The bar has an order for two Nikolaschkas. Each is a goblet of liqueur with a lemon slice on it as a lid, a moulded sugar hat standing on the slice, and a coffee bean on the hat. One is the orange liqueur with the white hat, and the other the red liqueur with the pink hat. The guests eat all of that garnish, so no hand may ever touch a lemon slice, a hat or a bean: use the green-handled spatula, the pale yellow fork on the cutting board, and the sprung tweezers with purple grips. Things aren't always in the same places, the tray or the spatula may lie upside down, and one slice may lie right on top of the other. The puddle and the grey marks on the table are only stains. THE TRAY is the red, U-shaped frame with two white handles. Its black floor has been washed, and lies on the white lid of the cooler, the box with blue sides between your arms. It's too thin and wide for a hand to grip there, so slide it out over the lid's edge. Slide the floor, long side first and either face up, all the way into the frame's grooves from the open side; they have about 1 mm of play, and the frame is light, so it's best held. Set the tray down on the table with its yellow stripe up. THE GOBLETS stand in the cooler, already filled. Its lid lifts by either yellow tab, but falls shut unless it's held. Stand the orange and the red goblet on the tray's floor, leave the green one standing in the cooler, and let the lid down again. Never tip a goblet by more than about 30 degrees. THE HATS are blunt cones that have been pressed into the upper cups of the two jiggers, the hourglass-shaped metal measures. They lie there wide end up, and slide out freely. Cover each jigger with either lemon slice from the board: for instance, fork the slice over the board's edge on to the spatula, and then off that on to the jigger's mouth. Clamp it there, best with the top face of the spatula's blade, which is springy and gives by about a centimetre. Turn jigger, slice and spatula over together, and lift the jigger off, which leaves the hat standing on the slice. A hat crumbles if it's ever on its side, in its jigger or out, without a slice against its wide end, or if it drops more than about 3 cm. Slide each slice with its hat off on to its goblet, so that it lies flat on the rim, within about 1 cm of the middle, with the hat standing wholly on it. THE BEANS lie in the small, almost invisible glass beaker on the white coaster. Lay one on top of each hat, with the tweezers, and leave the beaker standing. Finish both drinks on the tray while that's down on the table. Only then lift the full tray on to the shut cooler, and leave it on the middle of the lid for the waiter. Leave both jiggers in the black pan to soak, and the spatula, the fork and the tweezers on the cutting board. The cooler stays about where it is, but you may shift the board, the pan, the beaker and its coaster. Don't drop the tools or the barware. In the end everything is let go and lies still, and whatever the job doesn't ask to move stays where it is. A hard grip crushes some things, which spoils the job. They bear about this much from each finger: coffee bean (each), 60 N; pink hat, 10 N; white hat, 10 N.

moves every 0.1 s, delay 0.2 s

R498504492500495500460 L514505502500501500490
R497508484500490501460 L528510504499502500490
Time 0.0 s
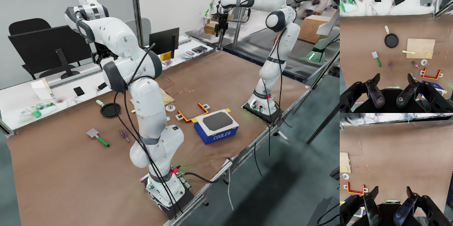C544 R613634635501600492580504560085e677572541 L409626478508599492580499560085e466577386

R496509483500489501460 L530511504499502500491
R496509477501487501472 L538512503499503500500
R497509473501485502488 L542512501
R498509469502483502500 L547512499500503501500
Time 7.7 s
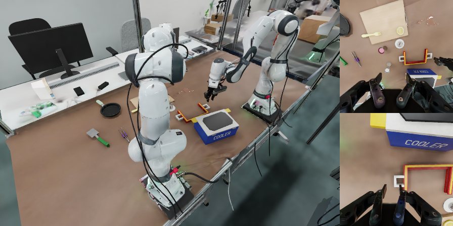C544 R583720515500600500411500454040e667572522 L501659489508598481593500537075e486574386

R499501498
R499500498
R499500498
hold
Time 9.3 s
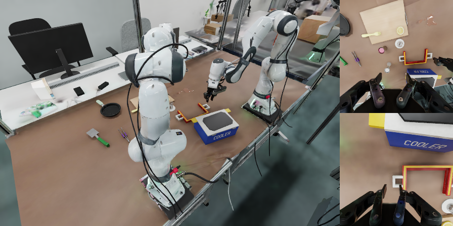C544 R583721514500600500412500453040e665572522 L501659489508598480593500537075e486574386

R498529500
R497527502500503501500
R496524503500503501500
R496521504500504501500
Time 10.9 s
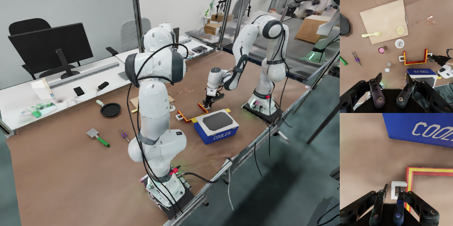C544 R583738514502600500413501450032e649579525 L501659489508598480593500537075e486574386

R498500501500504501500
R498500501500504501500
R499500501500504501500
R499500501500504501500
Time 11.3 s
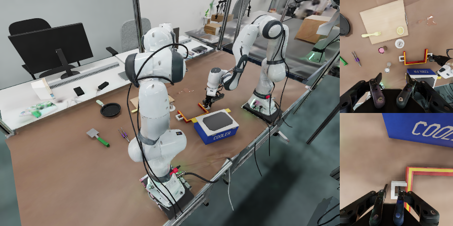C544 R583738514501600500413501450032e649579525 L501659489508598480593500537075e487573385

R500500501500504501500
R500492501500504501500 L512503492502501501500
R500483501500504501500 L524506483504501502500
R500483501500504501500 L523506482504500502500
R500478500500503501500 L528508476506500502500
R500475499500504501500 L529508471508500502500
R499473498500504500500 L532509467509499502500
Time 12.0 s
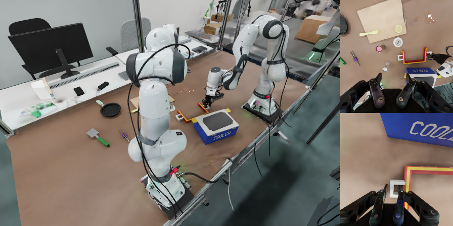C544 R581736514501600500413501450032e650578525 L508661487506598481593501536075e488573383

R501477498499504500500 L523507471508499502500
R498477497499504500500 L523507470508499503500
R496477495499504500500 L525508470509499502500
R493476494499504500500 L530510468509499502500
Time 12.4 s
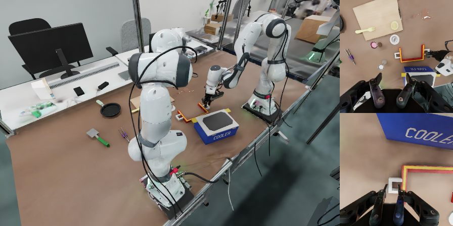C544 R579731513500600501413501450032e653577524 L518663480504599486594501535075e492570375

R495480495498504500500 L522508473508499502500
R491483492498504500500 L523508472508498502500
R487487490498503500500 L524508472509498502500
R482488487498503500500 L529510470510498502500
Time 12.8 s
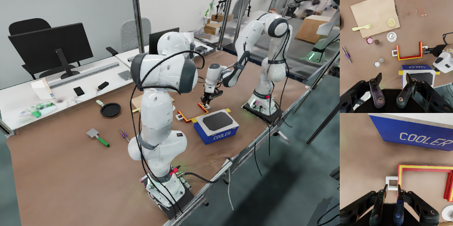C544 R576727512500600502413501451032e655576523 L528665473502600490594501535075e495569367

R486491488498504499500 L521508474509499502500
R483495486498504499500 L521508473509499502500
R480498484498505499500 L522508472509499502500
R476500481498505499500 L526509470510499502500
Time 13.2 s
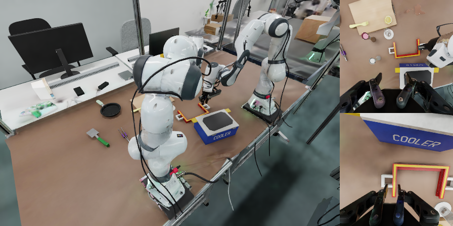C544 R571724510499600502414500449032e654576523 L537667466500600496594502535075e498568360

R481501483498505499500 L519507476508499501500
R480501483498504498500 L520507475509499501500
R479500484498504498500 L521507475509498501500
R475499482499505499500 L525509472510498502500
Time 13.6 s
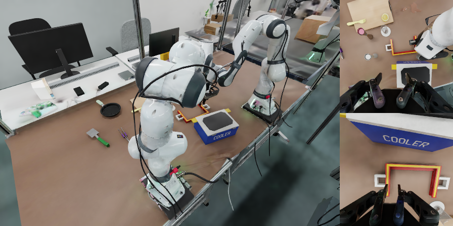C544 R565724506499600501414500450032e650578522 L547669459498600501594502535075e500568354

R480499485499505499500 L518507477508499502500
R480499485499504499500 L519507476509499502500
R479499485499504499500 L519507477509499501500
R476498484499504499500 L524508475510499502500
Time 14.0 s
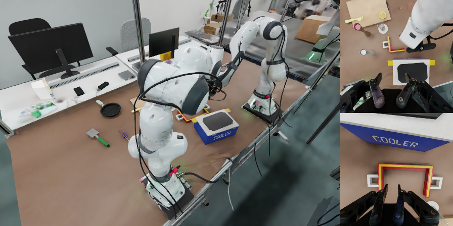C544 R558723502500600501413500450032e646581522 L556671452496600506594502535075e502569349

R481499487499504499500 L516507480509499501500
R480499486500504499500 L517508479509499502500
R478500486500504499500 L517510480510499502500
R475499484500504499500 L521512479511499503500
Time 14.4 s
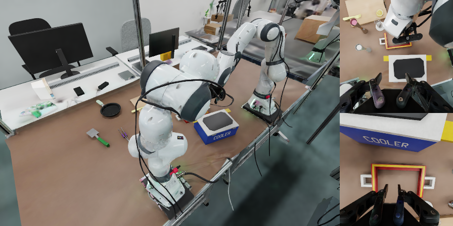C544 R552723499500600500413500450032e642583521 L566674445495599510594501535075e503569346

R472499484500503500500 L523517479512499503500
R471499483500503500500 L522521481513500504500
R473499485500503500500 L518521485512500504500
R471499484500504499500 L516527490511500504500
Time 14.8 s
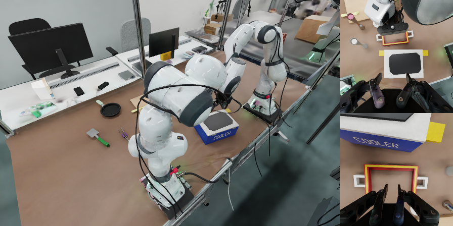C544 R545722494500600500413500450032e638586520 L577678437493598517593500536075e505570344

R468499483501504499500 L516532494511500503500
R474499486501503499500 L510528500508500502500
R472499484501503500500 L510531501506501501500
R470499484500503500500 L510532503505501501500
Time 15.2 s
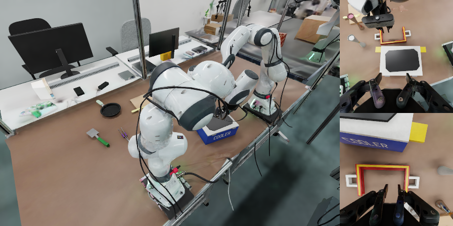C544 R537722490500600500413500451032e633590519 L584684431489596527593501537075e508571344

R467498483500503500500 L510533503505501501500
R465498482500503500500 L511533501503501500500
R465499481500503500500 L512530500502501499500
R466499481500504500500 L513526500501501498500
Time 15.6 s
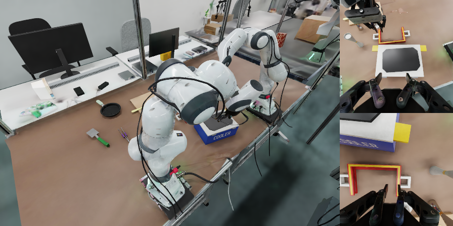C544 R529721486500600500413500450032e629595517 L586692431485593533593502537075e510571351

R468499482501504499500 L513523501501501498500
R471499485501503499500 L510521503503501499500
R476499488500503500500 L505519503504501501500
R483500492500503500500 L502520505506501502500
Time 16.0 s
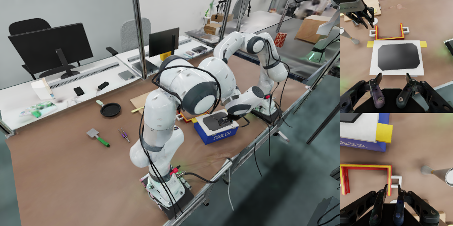C544 R521721481501600500413500451032e624601515 L591698429488594531593500537075e513571357

R490500496500503500500 L501520508507501503500
R495499497501503500500 L499520510507502503500
R497498498 L498520511506502504500
R498497497 L498519511505502504500
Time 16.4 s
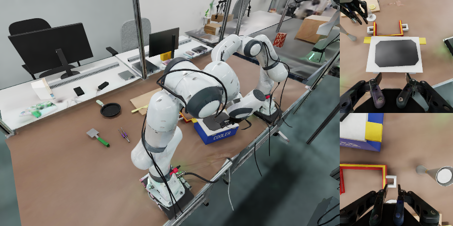C544 R517721480500600500413500451032e621605514 L593702427488594533593499538075e517573355

R498497498 L498518511505502503500
R498497498500503500500 L499516512505502503500
R498498498500503500500 L498513512504502503500
R498498498500503500500 L498511512504503503500
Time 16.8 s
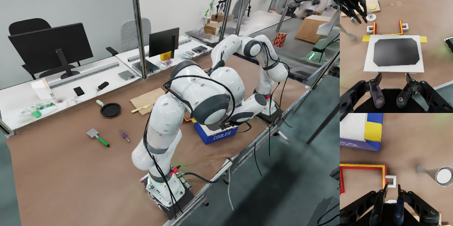C544 R517721480500600500413500451032e621605514 L594705427486593535592499538075e521575351

R498498498500503500500 L497509512504503502500
R498498498500503500500 L497509512503503502500
R498498498500503500500 L496508511503503502500
R499498498 L496508511503502502500
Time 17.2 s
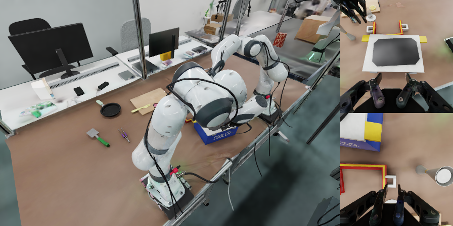C544 R517721480500600500413500451032e621605514 L595705427486592536592499538075e522575350

R499499498 L496508511503503502500
L496508511503503502500
L496508511503503502500
L496508511503503502500
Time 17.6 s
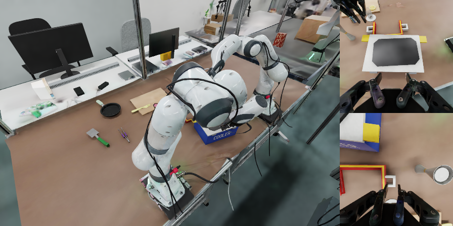C544 R516721479500600500412500453032e621605514 L595705427486592536592499538075e523575350

L496508511503502502500
L495508510503502502500
L495507508502501502500
L496506505
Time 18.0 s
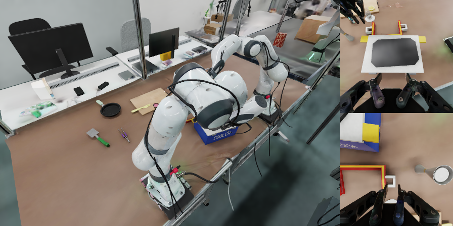C544 R516721479500600500412500453032e621605514 L595706429486592537593499537075e524576349

L497504504
L497504503
L498503503
L498503503
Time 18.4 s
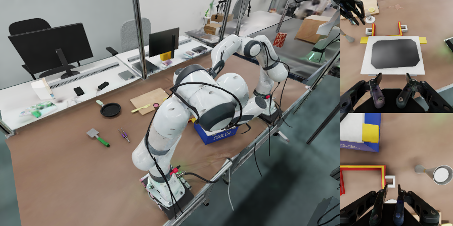C544 R516721479500600500412500453032e621606514 L594707429485592537593500537075e525577348

L498503503
L498503503
L498503503
L498503503
L498503502
L499503501
L499502499
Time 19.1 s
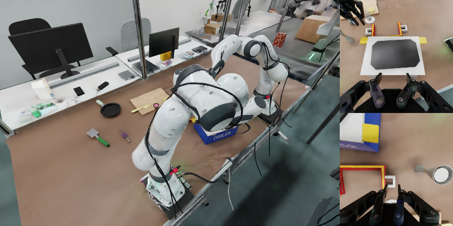C544 R516721479500600500412500453032e621606514 L594707430485592538593500536075e526577348

hold
hold
hold
hold
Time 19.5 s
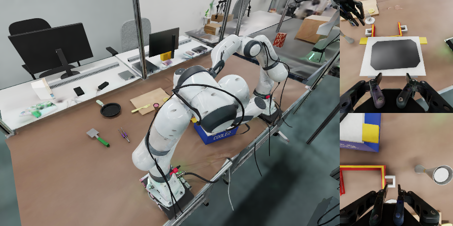C544 R516721479500600500412500453032e621606514 L594707430485591538593500536075e526578348

R500513500
R500525500
R500526500
R497528499
R495525499
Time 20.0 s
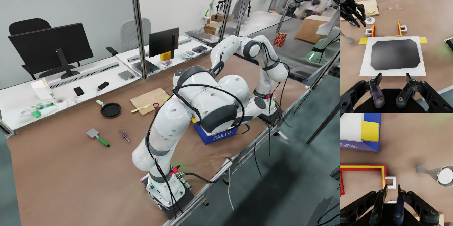C544 R517725479502600500412502453032e620607514 L594707430485591538593500536075e526578347

R494521499
R494518500
R494512500
R494510501
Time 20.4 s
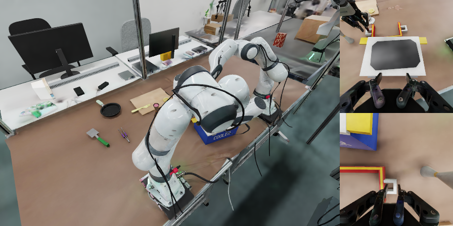C544 R518732479502600500412502453032e618611514 L594707430485591538593500536075e526578347

R494509501
R495508501
R495509501
R496512501
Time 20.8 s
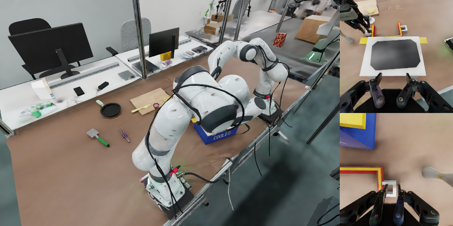C544 R517735479502600500412502453032e617613514 L594708430485591538593500536075e526578347

R496512501
R495509502
R495505502
R494502502
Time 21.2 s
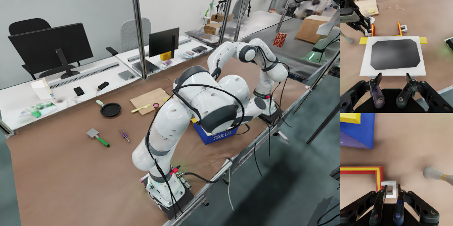C544 R518738478502600500412502453032e616614513 L594708430485591538593500536075e526578347

R494500502
R495500502
R495500502
R496501502
R496501502
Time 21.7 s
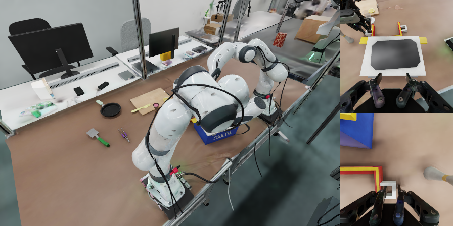C544 R517738478502600500412502453032e616614513 L594707430485591538593500536075e526577348

R496501502
R496501502
R496501502
R497501502
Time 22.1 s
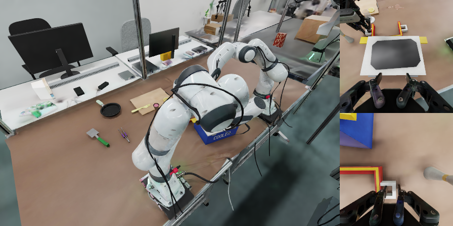C544 R517738478502600500412502453032e616614513 L594707430485592538593500536075e526577348

R498501502
hold
hold
hold
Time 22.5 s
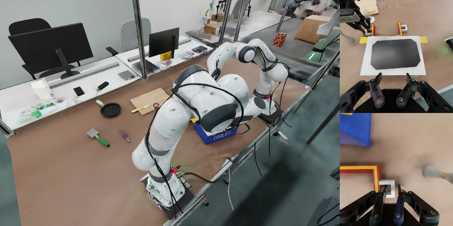C544 R516738479500600500412500453032e616614513 L594707430485592538593500536075e526577348

hold
hold
hold
hold
hold
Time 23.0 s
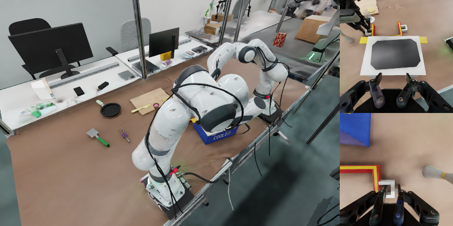C544 R516738479500600500412500453032e616615513 L594707430485592538593500536075e526577348

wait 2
R502499500500500500468
R502499500500500500468
R502499500500500500469
R502499500500500500485
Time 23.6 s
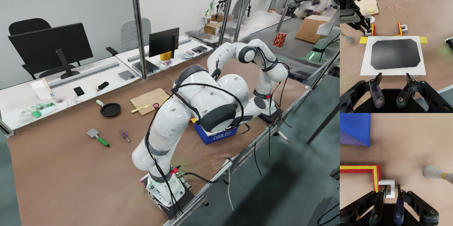C544 R516738479500600500412500453015e616615513 L594707430485592538593500536075e526577348

R502499500500500500488
R502499500500500500488
R502499500500500500488
R502499500
R502499500
R502499500
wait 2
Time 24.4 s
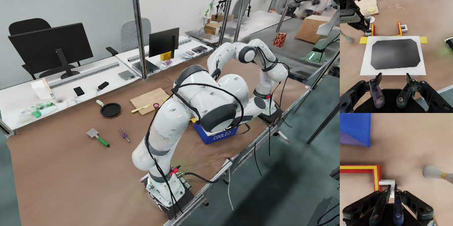C544 R516738479500600500412500453012e616614513 L594707430485592538593500536075e526577348

hold
R500489501
R500478501
R498466508500505499490
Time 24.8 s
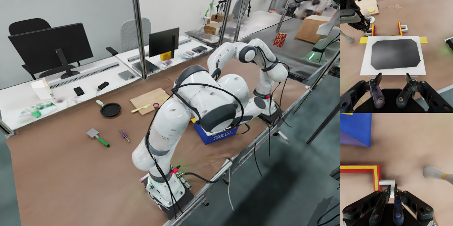C544 R516738479500600500412500453012e617613513 L594707430485592538593500536075e526577348

R498457516500509498490
R499458529500516497490
R499463538500521496490
R501476530498517495490
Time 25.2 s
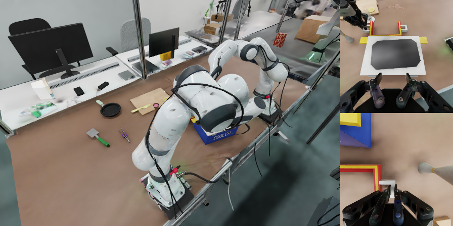C544 R514729482498600502409499459012e618610514 L594707430485592538593500536075e526577348

R502480530497518495490
R501482530497521495490
R501485521497516495490
R502482524497518496490
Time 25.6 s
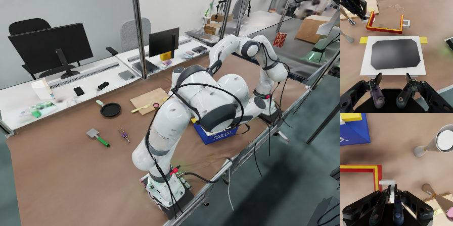C544 R513722494500600503402500478012e620606517 L594707430485592538593500536075e526577348

R502480526497521496490
R504478532496524496490
R507477536496526496490
R510478537496526497490
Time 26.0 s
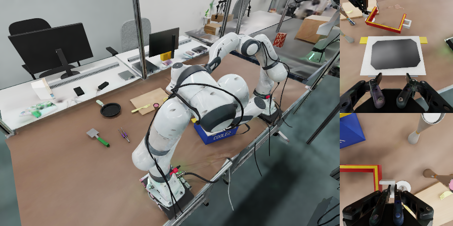C544 R513719503501600503400501499012e621604520 L594707430485591538593500536075e526577348

R513480536496527497490
R517481533496527497490
R519481532495527497490
R521482530495526498490
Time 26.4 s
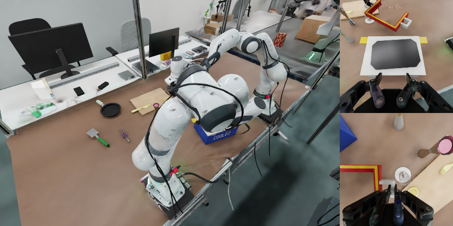C544 R514714517502600503404501526012e624601523 L594707430485591538593500536075e526577348

R522483529495526498490
R524485526496526498490
R525486524496526499490
R527488520496526500490
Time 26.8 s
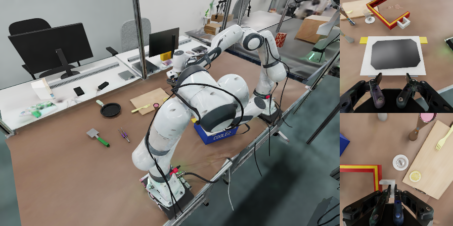C544 R519710529503600502415502552012e628596526 L594707430485591538593500536075e526577348

R528490519495526500490
R530490518495527501490
R530490518495527501490
R531490516496527501490
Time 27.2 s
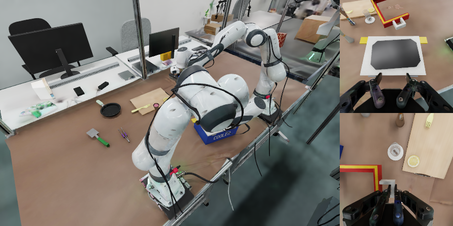C544 R527708538503600501432502573012e634590528 L594707430485591538593500536075e526577348

R532490513496526501490
R533491509496526501490
R533491506496526501490
R534492503496526502490
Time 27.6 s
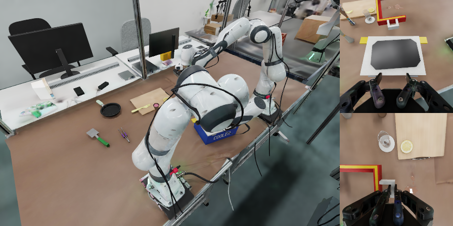C544 R537707545503600500455501589012e640585529 L594707430485591538593500536075e526577348

R535492501496526502490
R536492498496526502490
R536491497496526502490
R536491494496526502490
